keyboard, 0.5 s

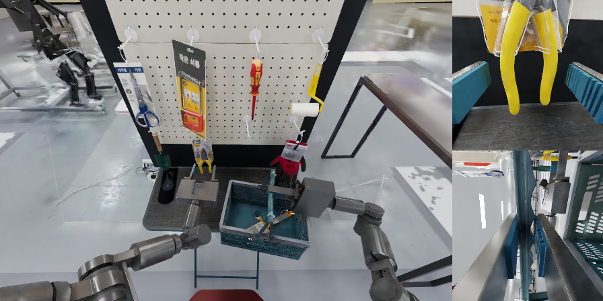R 146 538 351, -98 0 22, 0 100 0, 13. L -92 634 525, 10 4 99, 99 0 -10, 74. Base. Camera 844, 0 71 71, 100 0 0

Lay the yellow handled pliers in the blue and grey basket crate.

R> f2 x13 L> d2 f1 w7
